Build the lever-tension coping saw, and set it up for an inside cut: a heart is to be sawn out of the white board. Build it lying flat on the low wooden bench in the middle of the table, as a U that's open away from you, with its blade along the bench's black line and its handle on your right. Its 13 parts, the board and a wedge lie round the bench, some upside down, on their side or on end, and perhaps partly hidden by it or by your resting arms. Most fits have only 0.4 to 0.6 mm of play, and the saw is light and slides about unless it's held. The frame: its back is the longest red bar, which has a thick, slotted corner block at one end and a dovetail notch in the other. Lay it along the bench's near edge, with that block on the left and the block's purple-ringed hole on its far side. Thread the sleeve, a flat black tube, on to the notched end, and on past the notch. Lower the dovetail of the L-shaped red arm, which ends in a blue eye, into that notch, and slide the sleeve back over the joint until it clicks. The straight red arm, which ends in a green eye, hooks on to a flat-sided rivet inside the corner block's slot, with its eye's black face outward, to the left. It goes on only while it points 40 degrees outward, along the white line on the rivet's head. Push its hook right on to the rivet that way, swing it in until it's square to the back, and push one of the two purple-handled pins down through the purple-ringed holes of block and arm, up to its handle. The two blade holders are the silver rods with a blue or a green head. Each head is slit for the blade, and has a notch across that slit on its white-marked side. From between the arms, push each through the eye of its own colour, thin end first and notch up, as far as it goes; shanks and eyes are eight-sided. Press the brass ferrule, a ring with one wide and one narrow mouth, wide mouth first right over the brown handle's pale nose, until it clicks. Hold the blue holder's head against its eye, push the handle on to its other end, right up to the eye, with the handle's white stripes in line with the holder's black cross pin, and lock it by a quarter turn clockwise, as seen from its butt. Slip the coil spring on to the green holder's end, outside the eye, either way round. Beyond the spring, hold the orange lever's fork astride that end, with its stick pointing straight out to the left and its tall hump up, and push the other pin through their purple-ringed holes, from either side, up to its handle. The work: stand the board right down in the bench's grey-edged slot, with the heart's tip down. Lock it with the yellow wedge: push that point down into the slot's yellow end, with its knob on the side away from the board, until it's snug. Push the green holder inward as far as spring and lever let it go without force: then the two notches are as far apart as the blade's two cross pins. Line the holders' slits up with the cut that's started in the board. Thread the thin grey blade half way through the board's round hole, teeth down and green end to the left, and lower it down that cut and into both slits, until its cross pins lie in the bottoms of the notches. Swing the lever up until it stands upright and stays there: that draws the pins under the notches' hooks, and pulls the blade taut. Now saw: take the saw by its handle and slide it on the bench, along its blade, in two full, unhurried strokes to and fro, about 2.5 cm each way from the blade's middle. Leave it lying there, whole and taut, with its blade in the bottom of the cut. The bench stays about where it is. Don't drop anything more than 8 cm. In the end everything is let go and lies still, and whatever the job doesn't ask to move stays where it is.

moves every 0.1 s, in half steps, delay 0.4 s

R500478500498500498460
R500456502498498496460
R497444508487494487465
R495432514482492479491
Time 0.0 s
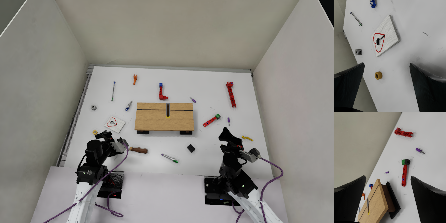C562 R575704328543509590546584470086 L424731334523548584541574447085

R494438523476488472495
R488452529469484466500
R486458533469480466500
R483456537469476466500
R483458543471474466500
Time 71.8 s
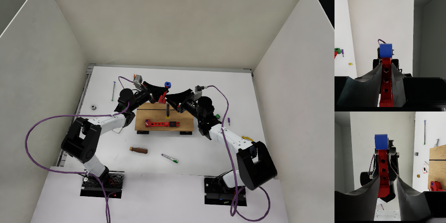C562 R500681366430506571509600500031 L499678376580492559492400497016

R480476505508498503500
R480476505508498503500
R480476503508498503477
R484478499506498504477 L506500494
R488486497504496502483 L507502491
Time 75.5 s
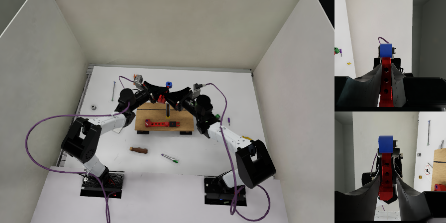C562 R497676365427502568507600505032 L502677373582491556491400497016

R536512497498508498500 L480506524498488502490
R536512499498508498500 L479506522498488502490
R536510499498510500500 L485504517498490500490
R532508502498510500500 L493500511498492500490
R525504508498510500500
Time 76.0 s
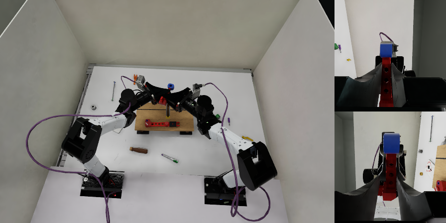C562 R497676364426502567507600505032 L502677373583491555491400497016

R517504513498508500500 L500496498
R509504511 L502496494
R505508508 L503490490
R500510506 L503488490504504498490
R500510506 L503486492506504498490
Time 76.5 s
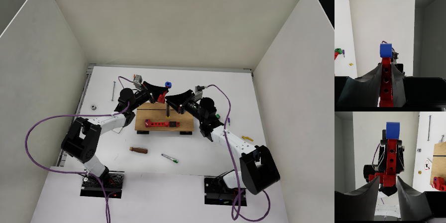C562 R501676362427502568508600505032 L499679377579494561493400499016

R500510506 L503486492506504498490
R500510504 L503486492506504498490
R500510504 L503486492506504498490
R498508502 L504486494504504498490
R498508502 L502488494
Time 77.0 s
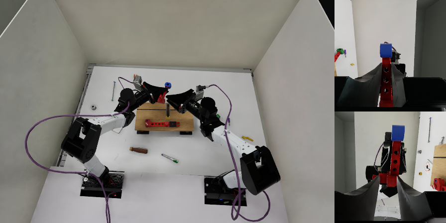C562 R501676363427502569507600505032 L499680377579495561494400499016

R498508502 L502490496
R498508500 L502492498
R498508500 L502496498
R498506500
R498504500
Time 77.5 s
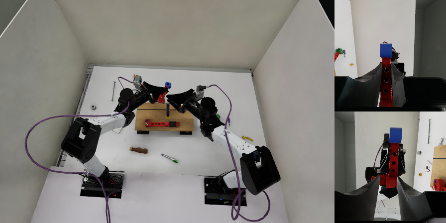C562 R501676363428502569507600505032 L499679376580493560493400498016

hold
hold
hold
hold
hold
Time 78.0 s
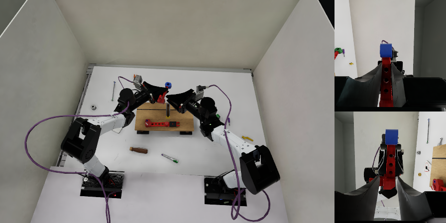C562 R501677364428503569508600504032 L499679376580493559493400497016

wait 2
R498502502500490500506
R494502504498478500506
R492504505496468500505
R488490501498460502500
R482472495502456504500
R479468489504456504500
R481472487502460502500
R487480485502466502500
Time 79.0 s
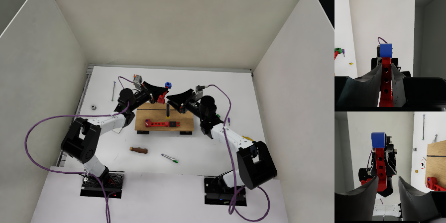C562 R502682365424507565509600500037 L499679376580493559493400497016

R491480487502476502500
R495480488504484502500
R495478492504488502500
R498476496504492502500
R498476498504494502500
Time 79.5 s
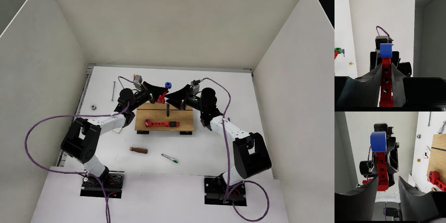C562 R500681366413506549507600500038 L499679376580493559493400497016

R498480500504496502500
R500488500
R500496500
hold
hold
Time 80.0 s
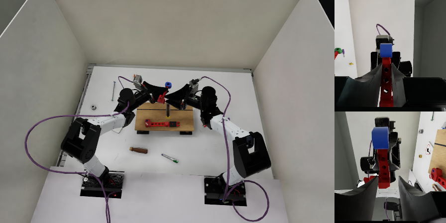C562 R499679365411505545506600501038 L499678376580493559493400497016

hold
R494498504
R488498507
R488498507
R486502507
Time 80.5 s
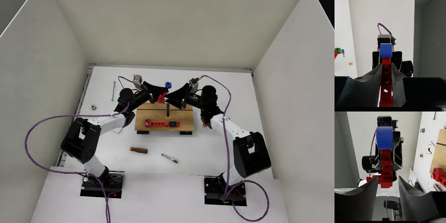C562 R499678365410505544506600501038 L499678376580493559493400497016

R485504509500500500500
R486504507
R482504505
R482502501
R482500499
R484498499
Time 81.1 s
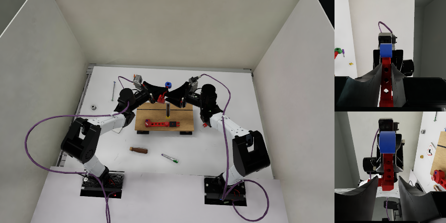C562 R498678367410505544506600502038 L499678376580493559493400497016

R486500497
R488500499
R488500497502502500471
R488500497502502500471
R490500499502502500479
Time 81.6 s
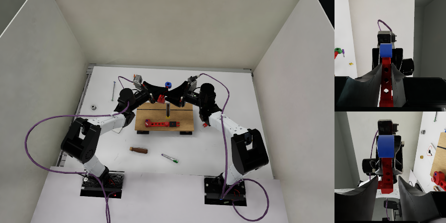C562 R497678367410505543506600502038 L499678376580493559493400497016

R492500499502502500491
R494500498502502500491
R494500498502500500491
R496500498
R498500496
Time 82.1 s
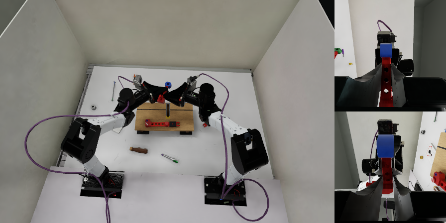C562 R497678367410505544506600502018 L499678376580493559492400498016

R498500496
R498500496
R498500496
R498500496
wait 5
R500500498 L502500500
R500502500 L500500500
L500500500500500500514
hold
hold
R510498505 L496502502500500500489
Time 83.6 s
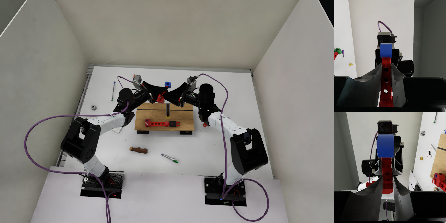C562 R496678368411505545506600502018 L499678376580493560493400497016

R519496511 L492502505500498500488
R517496511 L492502505500498500491
R513498507 L494502502
R513498507
R508498505
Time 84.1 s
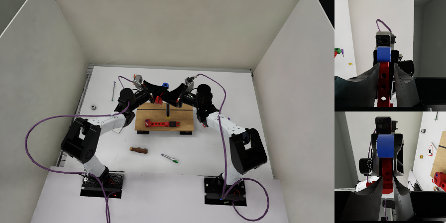C562 R494678366409504542506600503018 L500678376580492559493400497017

R506500504 L496502500500500500510
R502500502 L496500500500500500510
L496500500500500500508
hold
hold
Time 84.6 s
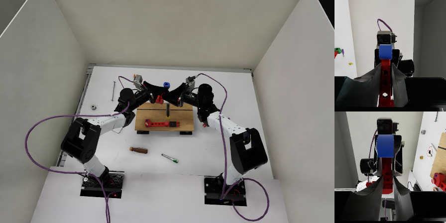C562 R495678367410504543506600503018 L500678376580493559493400497018

hold
L484502501
R498496498 L472502504
R500496498 L468502504
R500496498 L470508502
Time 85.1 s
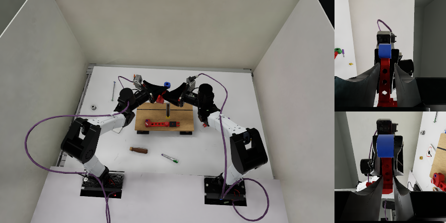C562 R496679367410505543506600503018 L499678376580493559493400497027

R500496498 L478508498
R500496498 L480508495
L482508495
R500496500 L482510495
R500496500 L484512497
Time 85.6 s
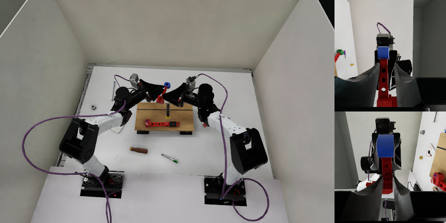C562 R496679367410505543507600502018 L495678377580492560493400496027

R500496500 L486514497
R502496500 L490514497
R500496500 L496514494
R500496500 L500512494
R500496498 L500512494
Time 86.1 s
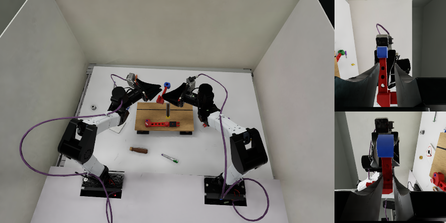C562 R496679367410505543507600502018 L490677378580491560493400495027

R502496500 L500512494
R500496500 L500512496
L500512496
L500506498
L500504500
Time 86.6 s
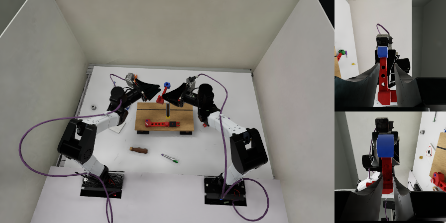C562 R496679367410505543507600502018 L490677378580491559493400495027

hold
hold
hold
R511482489 L510516501507500516509
R521466478 L518532501516502531509
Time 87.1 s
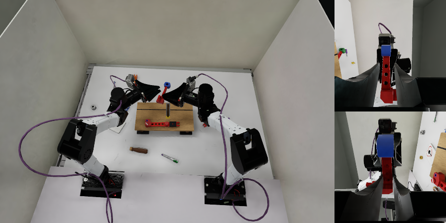C562 R496678367410505543506600502018 L490679377580492559492400497027

R538446465495504490490 L526554498526506552506
R551438458491510483490 L532564498533508566500
R543486487483516461490 L533564492539516573500
R530534520476522446490 L533564484544520575500
R519596543469522428490 L524566476546526577500
R519650545460522417490 L520568472546530577500
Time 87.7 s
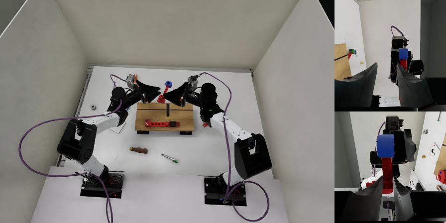C562 R499670363411506545508600503018 L491685378581501559508401491036

R528674524455514409490 L514566467546536575500
R534672500457506407490 L509562461545540573500
R546650473461496407490 L503556456545546571500
R555628458463490408490 L499550452545550569500
R564612443463482410490 L496542448545554565500
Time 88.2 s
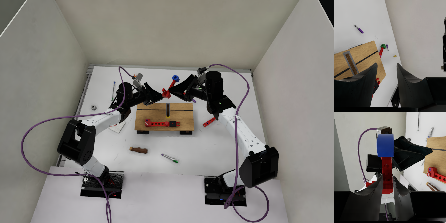C562 R504670369424536555538592492018 L495696375583523551544417465036

R571606433461478411490 L492538444543558561500
R582596420460472413490 L488534439542562557500
R588584411458468413490 L483530437540566555500
R592570407456464415490 L481522433540570551500
R594560409454460417490 L481516431538572547500
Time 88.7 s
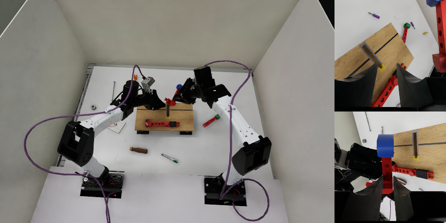C562 R511684366447571546573566482018 L494704369582541540557447438036

R570580445457462427490 L481510427535576544500
R549602480459466435490 L479506425535578542500
R523618506466474452490 L483512427531578536500
R505620516474482468490 L485520427526574530500
R502596504482488479490 L496536444516556521500
